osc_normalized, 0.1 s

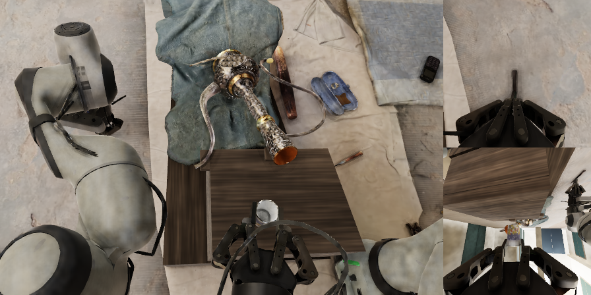R 78 -115 418, 91 -21 -37, 21 98 -3, 35. L 379 245 20, -24 6 -97, 23 97 0, 0. Camera -1 -2 885, 37 -10 -92, -4 -100 9

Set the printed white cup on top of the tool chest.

[-0.003, 0.007, -0.016, -0.004, -0.008, 0.004, 0.21, 0.000, 0.000, 0.000, 0.000, 0.000, 0.000, 1.00]
